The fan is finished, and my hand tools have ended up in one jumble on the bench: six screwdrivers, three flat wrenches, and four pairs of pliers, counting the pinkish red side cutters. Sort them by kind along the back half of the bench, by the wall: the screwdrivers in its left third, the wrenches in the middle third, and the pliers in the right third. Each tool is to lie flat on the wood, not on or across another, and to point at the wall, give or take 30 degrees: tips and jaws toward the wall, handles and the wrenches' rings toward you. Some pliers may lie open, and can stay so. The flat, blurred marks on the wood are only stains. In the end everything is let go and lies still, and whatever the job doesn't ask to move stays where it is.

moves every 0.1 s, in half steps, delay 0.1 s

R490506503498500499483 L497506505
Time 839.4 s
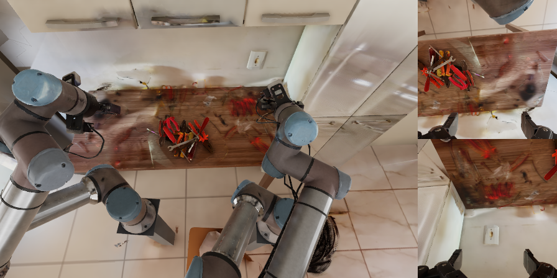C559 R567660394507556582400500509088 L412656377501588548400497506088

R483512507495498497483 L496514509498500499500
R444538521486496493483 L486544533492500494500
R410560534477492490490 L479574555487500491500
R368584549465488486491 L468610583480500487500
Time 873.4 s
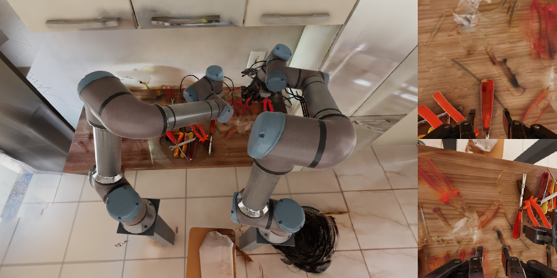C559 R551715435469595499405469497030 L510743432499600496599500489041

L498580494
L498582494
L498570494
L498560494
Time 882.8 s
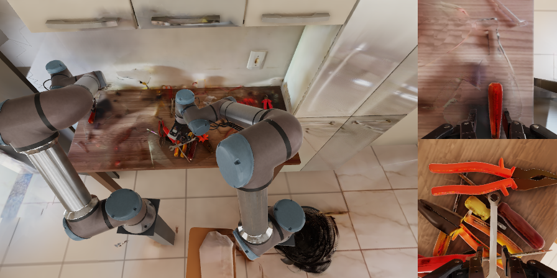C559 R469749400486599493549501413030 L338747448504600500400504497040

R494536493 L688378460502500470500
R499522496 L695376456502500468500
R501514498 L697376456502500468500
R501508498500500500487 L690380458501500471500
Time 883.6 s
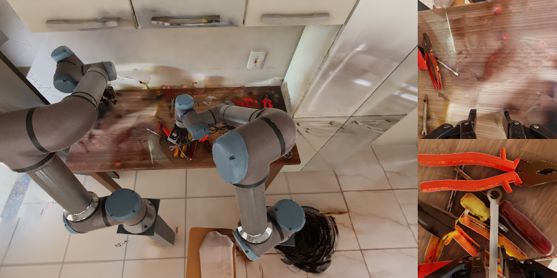C559 R468755399486599493550501413017 L382718439528596501404528497040

R504500501500500500484 L539474490500500494500
R502496501500500500491 L521484494
R502494501500500500490 L512490497
R500476500500500500490 L506494498
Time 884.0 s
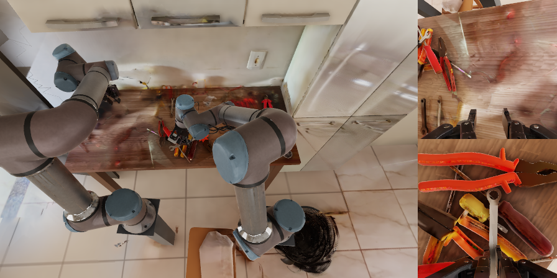C559 R469755399486599493550501413010 L387716438531595501405531497040

R500460500 L504496499
R500428506500504500490 L504496501
R498400515499508498490
R504398555497536495490
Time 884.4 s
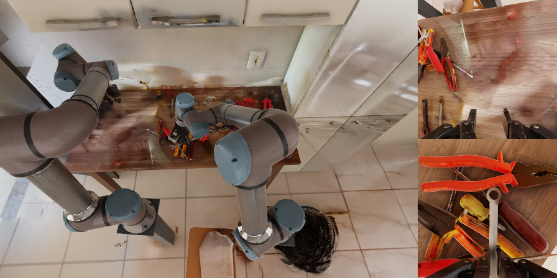C559 R469751399486599492549500413010 L387715438531595501405531497040

R510402591496562491490
R517420634493592487490
R521434666492614486490
R525450688490628484490
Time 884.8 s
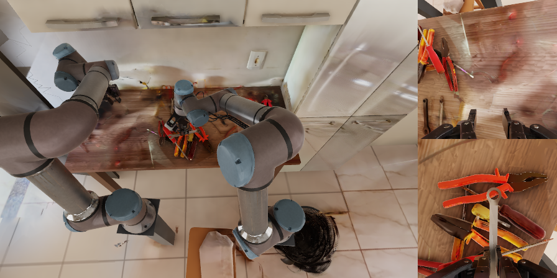C559 R470739411488599494523497403010 L388715438531595501405531497040

R526456700492638484490
R526460700492638486490
R527462696494636485490
R522470660495610489490
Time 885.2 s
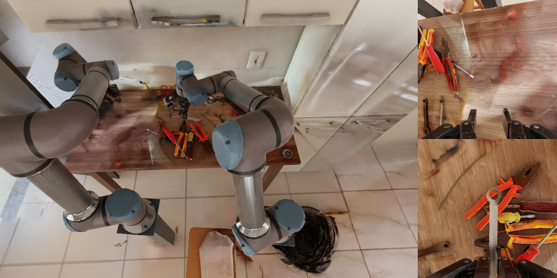C559 R473734434492600496467493406010 L388715438531595501405531497040

R518476623497586490490
R511484580498556494490
R506490548499532496490
R503494526499518498490
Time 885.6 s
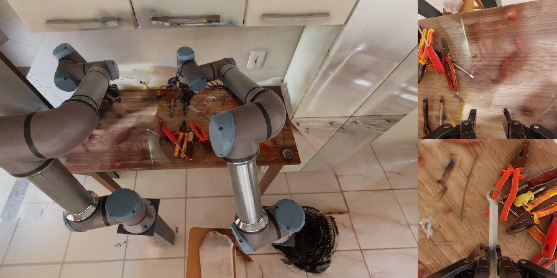C559 R476731448494600497437494422010 L387715438531595501405531497040

R499496513500508500490
R500498506
R499498504
hold
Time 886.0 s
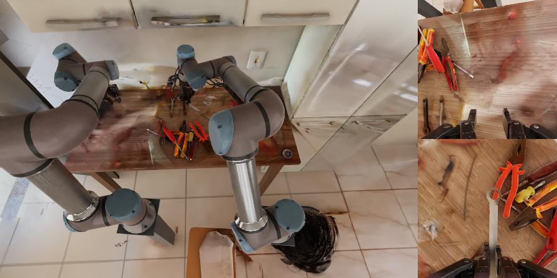C559 R476731450494600497435494425010 L387715438531595501405531497040

hold
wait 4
R503506505499506498490 L505502497502506501500
R508510514499514498490 L511504493505512503500
R523532548498546494490 L539514482512540507500
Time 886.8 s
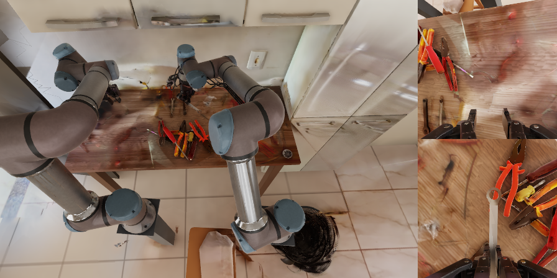C559 R476731450494600497434494425010 L387715438531595501405531498040

R538550581500574492490 L565520470521566509500
R554572616499604490490 L593530459528596513500
R566588640501626489490 L613538451533618516500
R564602634502620491490 L626542444534632520500
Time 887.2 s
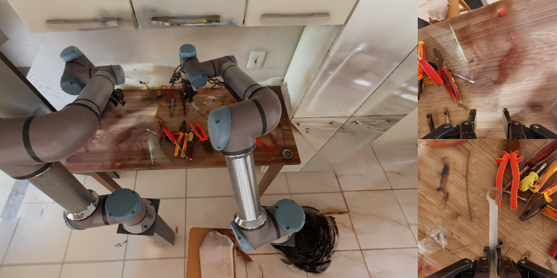C559 R480737460497600498413496451010 L396718434527596501408526528040

R559614621502610491490 L634546442535640522500
R541620586502578493490 L637546439533646522500
R527622555501552496490 L639546438530648521500
R516604531501530498490 L641546438527650522500
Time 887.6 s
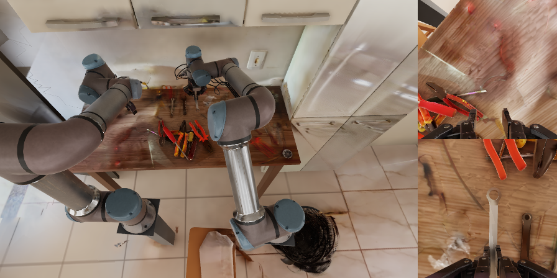C559 R487751474500600499400500490010 L412724428519598501438511578040

R508584516502514499490 L640548436525650522500
R504558507500508500490 L640548436520652522500
R502542501 L640548436518652522500
R502526499500502500514 L638548436514652523500
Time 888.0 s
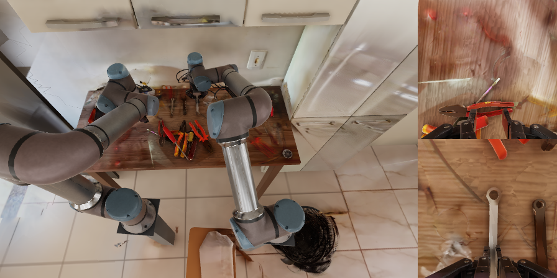C559 R488760476500600500400500496010 L429729420510599502496499600040

R501516498500500500514 L639548438512652522500
R501510498500500500514 L633544440508644523500
R501506498500500500514 L626542444506638521500
R501506498500500500512 L598532455505608517500
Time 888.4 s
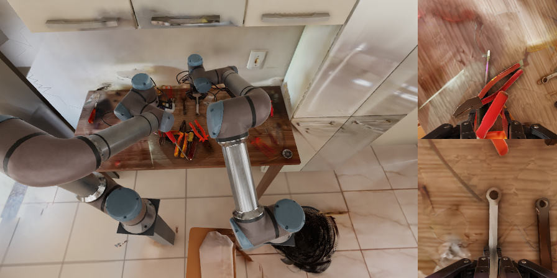C559 R488761476500600500400500497018 L444735414503600502549496587040

R501504498 L574524466501580512500
L546514478500550508500
L526508487501528504500
L513506493501516502500
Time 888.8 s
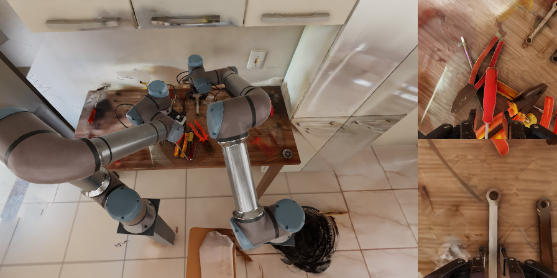C559 R488762476500600500400500497024 L453738410498600503578499563040

L505504497501508502500
L503502497
hold
hold
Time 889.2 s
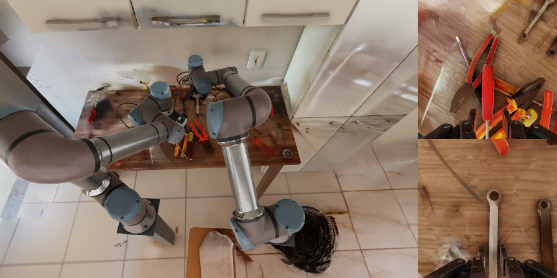C559 R488762475500600500400500497024 L455738409498600504581500559040

hold
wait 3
R501492502 L498508501
R501484502 L498516501
R504454499 L499542502
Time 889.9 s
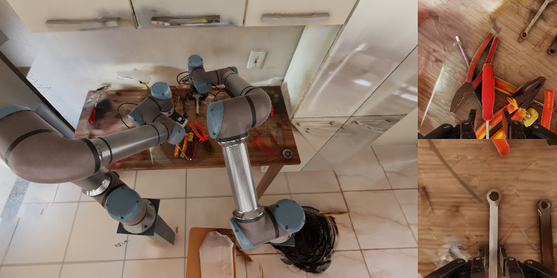C559 R488762475500600500400500497024 L455739409497600504581500558040

R508424498 L499568502
R536404478499500504500 L499576502
R564390460500500508500 L499576502
R604392433500500515500 L497566503
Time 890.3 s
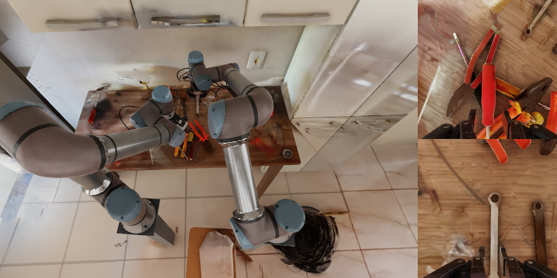C559 R489754475499600500400499497024 L455745409497600504581500559040

R636398410499500519500 L497556503
R659402396500500523500 L497548503
R671404388498500525500 L499542502
R676404383498500525500 L499534502
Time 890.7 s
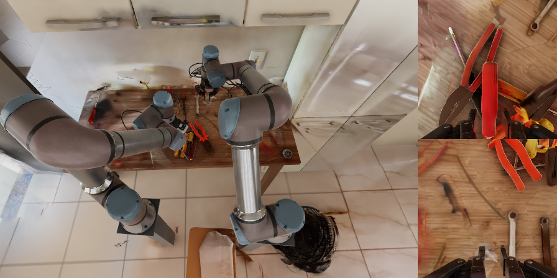C559 R507740464491600500400491497024 L454753409497600504581500559040

R678402383499500527500 L499526502
R677402381499500527500 L499516502
R679402380499500527500 L500510500
R670406385500500525500 L500506500499500498493
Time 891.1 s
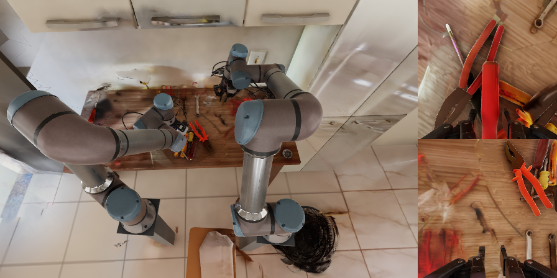C559 R529728450480598499402480497024 L454755409497600504581500559040

R661412391500500523500 L502504499499500498493
R626432413501500518500 L502502499499500498461
R594450434500500515500 L502500499500500500461
R557470458500500508500 L502498499500500500465
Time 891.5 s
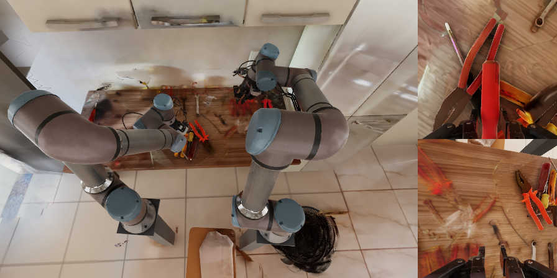C559 R547717439471596499404471497024 L454756409498600503581500559032

R533484475 L502498499500500500468
R517492487 L502496499500500500473
R509498494 L502492499500500500473
R503500495 L502474499500500500473
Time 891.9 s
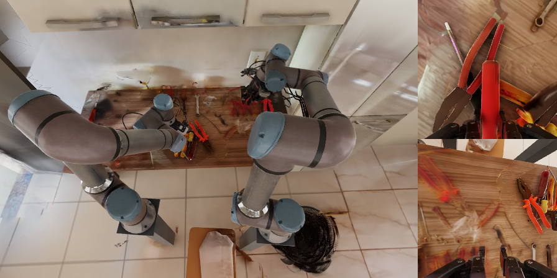C559 R551715436469595499405469497024 L454756409498600503581500559027

L502454499
L497424505500490500490
L494400510500480500490
L481394528501446498490
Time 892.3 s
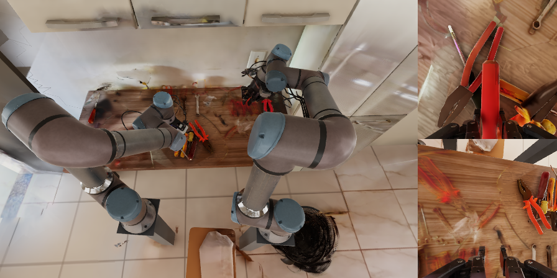C559 R551715435469595499405469497024 L454750409498600503580500560027

L468398544501416498490
L457408557501388496490
L450416567501368496490
L445420573501358496490
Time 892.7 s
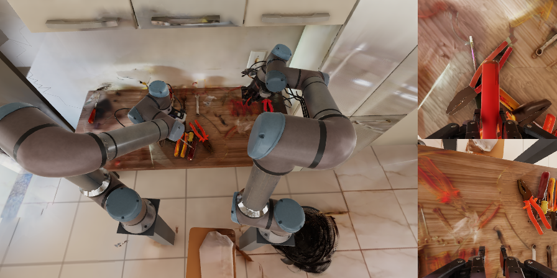C559 R551715435469595499405469497024 L450738414498600502554499584027

L441424576501352496490
L442428577501350496490
L440428578501348496490
L440428578501348496490
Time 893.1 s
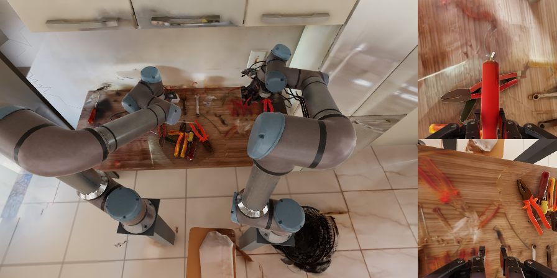C559 R551715435469595499405469497024 L444730422498600502502498600027

L440428578501348496490
L441430576499350496490
L443432575499354498490
L454444562499380498490
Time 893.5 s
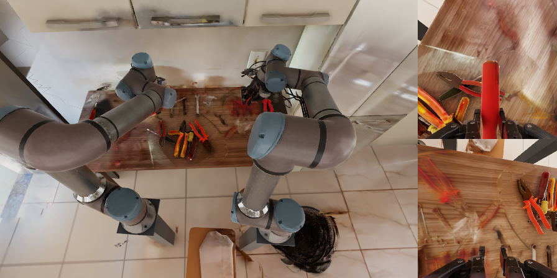C559 R551715435469595499405469497024 L437722431499600501443499582027

L463456549499406498490
L477472531500440500490
L486482518500464500490
L492490510500482500490
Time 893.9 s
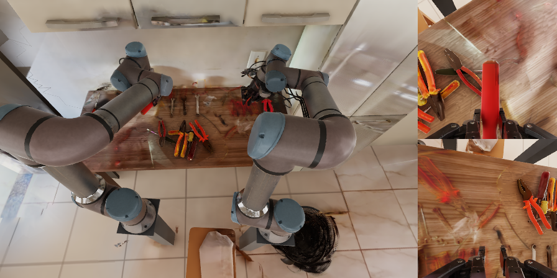C559 R551715435469595499405469497024 L433716438499600501414499551027

L495494505500492500490
L497498503
hold
hold
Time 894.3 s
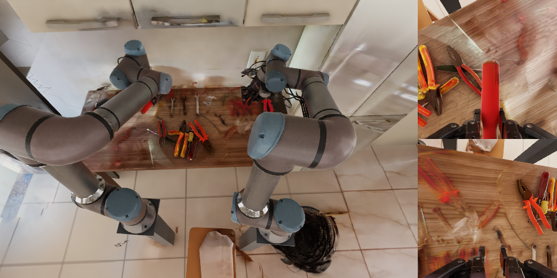C559 R551715435469595499405469497024 L432715438499600501411499546027

hold
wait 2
R492502500498506499532 L492502502500498500490
R482504501493514498532 L482506503
R439516497481542492532 L439522512500490500490
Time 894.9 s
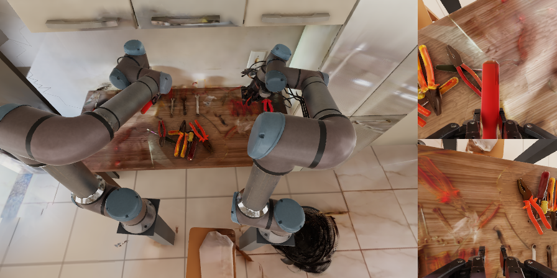C559 R550715435469595499405469499024 L431716439499600501411499546027

R400526496470570489532 L398534521500482500490
R358536494460600482524 L353552531500474500490
R328544492453620477510 L320564537500470500490
R309548491451636472500 L298570541500466500490
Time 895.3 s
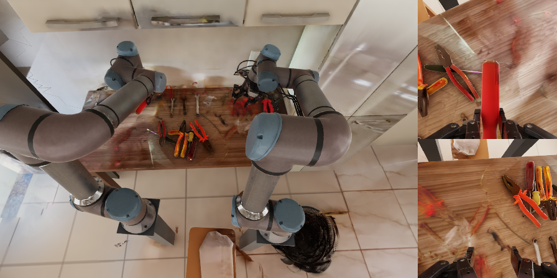C559 R538718435473596495408476531056 L418720441499600500408499538027

R297550490450644468500 L286572544500464500490
R286554488451652463500 L280574544499464498490
R278556489452660459500 L278576544499462498490
R267560487455668454500 L278576544499462498490
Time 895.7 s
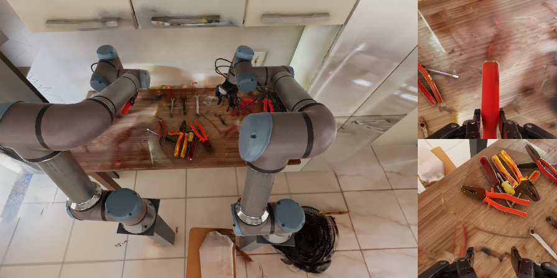C559 R521723434479597490429492570056 L396728446499600500403499526027

R256562486456674450500 L276578545500462500490
R248564484458680445500 L278578544500464500490
R237566483459688440500 L280580544500464500490
R228570481462694436500 L309588538500468500490
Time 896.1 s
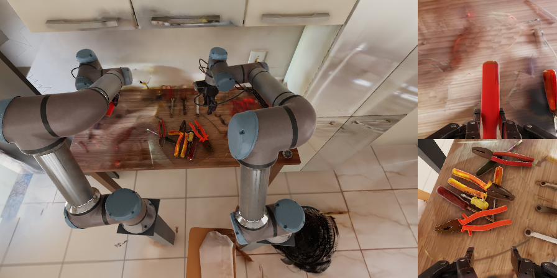C559 R497728434487598483481514597056 L366738453500600500400500509027

R222572481465698431500 L338598530500474500490
R213574479469704423500 L388606521500482500490
R206576476472708418500 L429612513500488500490
R208576476476706415500 L461598508500494500490
